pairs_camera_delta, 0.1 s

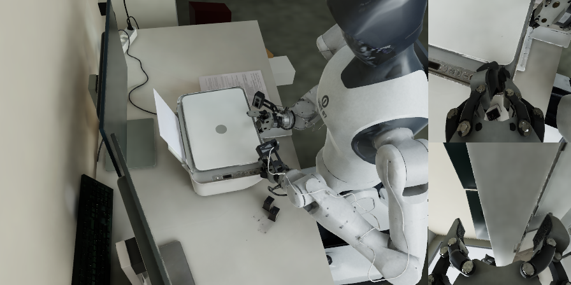R 111 -68 1453, -97 14 -21, -9 59 80, 119. L 170 74 1329, -41 -28 87, 87 -40 29, 0. Camera 1290, 0 -57 -82

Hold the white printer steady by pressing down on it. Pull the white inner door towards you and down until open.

R: position x=+3 y=+3 z=+8 rotation rx=+1.0 ry=+2.5 rz=-1.7 grip=+1 | L: position x=+2 y=+6 z=+4 rotation rx=-0.8 ry=+0.7 rz=-0.6
